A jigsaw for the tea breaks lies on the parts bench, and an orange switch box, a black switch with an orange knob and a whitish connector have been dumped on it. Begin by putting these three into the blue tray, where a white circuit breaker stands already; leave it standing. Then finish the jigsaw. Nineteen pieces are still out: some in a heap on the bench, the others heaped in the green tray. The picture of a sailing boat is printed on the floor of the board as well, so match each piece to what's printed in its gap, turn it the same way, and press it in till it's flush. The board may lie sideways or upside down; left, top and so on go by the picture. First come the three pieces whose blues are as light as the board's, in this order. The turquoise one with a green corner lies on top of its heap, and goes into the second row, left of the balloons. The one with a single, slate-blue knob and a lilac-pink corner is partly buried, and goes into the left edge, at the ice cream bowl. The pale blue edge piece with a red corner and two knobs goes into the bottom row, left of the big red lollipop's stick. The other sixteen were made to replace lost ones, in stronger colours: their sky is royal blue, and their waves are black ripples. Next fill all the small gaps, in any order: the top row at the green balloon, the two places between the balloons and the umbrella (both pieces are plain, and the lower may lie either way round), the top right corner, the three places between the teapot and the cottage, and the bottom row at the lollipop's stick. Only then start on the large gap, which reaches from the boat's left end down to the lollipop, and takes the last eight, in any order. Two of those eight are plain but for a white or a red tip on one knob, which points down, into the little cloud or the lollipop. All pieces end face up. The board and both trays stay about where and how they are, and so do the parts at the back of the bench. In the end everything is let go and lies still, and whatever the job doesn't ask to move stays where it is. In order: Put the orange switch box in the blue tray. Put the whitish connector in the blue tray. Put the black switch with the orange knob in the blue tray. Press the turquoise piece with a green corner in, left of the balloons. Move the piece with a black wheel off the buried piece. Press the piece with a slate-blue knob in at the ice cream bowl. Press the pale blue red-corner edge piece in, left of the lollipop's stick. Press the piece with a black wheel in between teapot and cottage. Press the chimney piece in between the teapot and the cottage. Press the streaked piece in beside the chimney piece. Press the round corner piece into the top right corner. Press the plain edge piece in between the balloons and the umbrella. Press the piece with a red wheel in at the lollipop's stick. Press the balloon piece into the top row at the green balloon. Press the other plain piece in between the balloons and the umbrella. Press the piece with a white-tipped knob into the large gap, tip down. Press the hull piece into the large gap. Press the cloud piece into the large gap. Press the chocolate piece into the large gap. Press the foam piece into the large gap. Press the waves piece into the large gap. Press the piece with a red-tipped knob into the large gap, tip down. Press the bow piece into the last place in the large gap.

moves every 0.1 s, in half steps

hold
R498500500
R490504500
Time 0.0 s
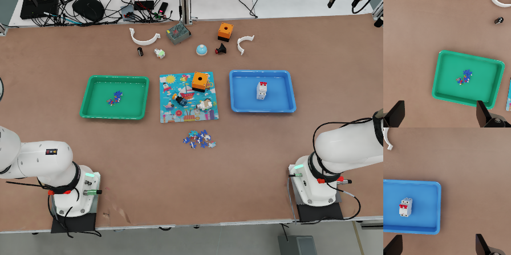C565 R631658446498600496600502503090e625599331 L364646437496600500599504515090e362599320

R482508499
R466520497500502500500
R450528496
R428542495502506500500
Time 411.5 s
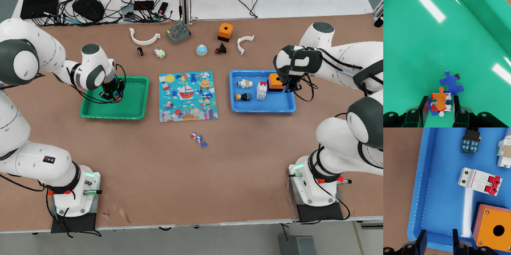C565 R601734407500600500482500598036e599602307 L389767416500600500571500570035e369610347

L500506504
L500506502
L500506502
L500506502
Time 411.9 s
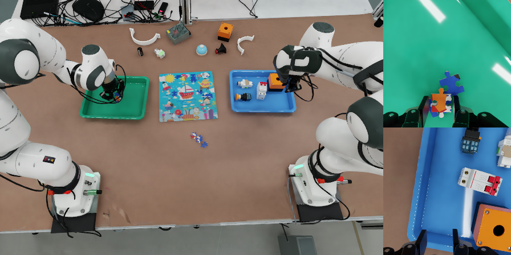C565 R601734407500600500482500598036e599602307 L389768416500600500571500570035e369610348

L500506502
L500506502
L500504502
hold
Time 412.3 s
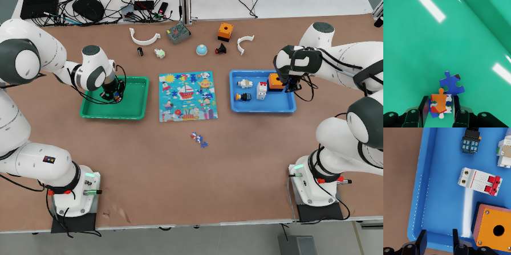C565 R601734407500600500482500598036e599602307 L389768416500600500571500570035e369610348

hold
hold
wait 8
L498498500500502500482
L498498500500502500482
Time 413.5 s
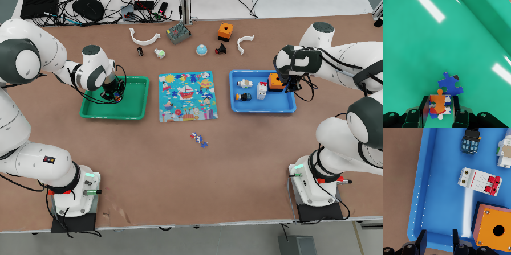C565 R601734407500600500482500598036e599602307 L390768416500600500572500570030e369611349

L498496500500502500483
L498496494500500500491
L498492494500500500491
L500488496500500500491
L506480494500506500490
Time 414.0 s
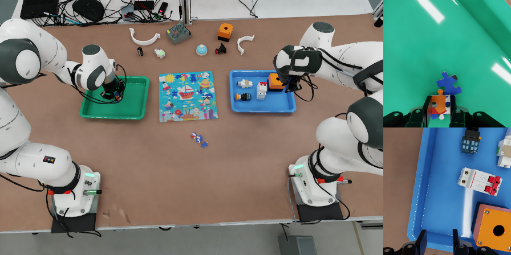C565 R601734407500600500482500598036e599602307 L390768417500600500572500569026e369610349

L512472495500510500490
L526458495500518500490
L536446496500524500490
L552434494500536502490
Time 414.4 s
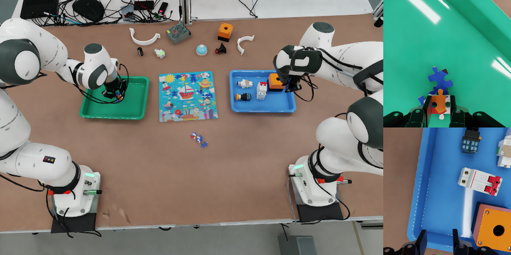C565 R601734407500600500482500598036e599602307 L393766417501600500579499562026e370610347

L564428493500546502490
L578424491500558502490
L591424490500566502490
L605430491500576502490
